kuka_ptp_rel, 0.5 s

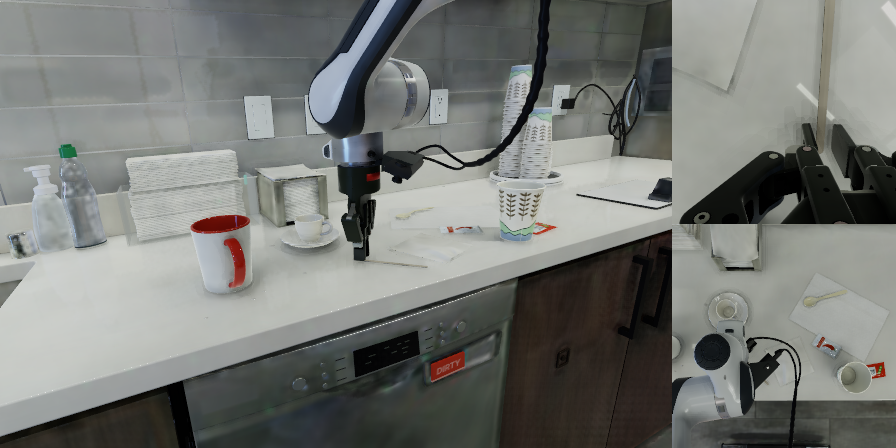R joints 6 25 3 -108 -2 134 -35, 622 101 20, -1 -1 -100, -71 70 0, 20. Camera 38 400 280, 88 -37 -30, -40 -91 -5

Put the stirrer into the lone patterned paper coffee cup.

PTP_REL {A1 0.00, A2 0.66, A3 -0.01, A4 -0.13, A5 -0.07, A6 0.79, A7 0.05}
GRIP(20.9)
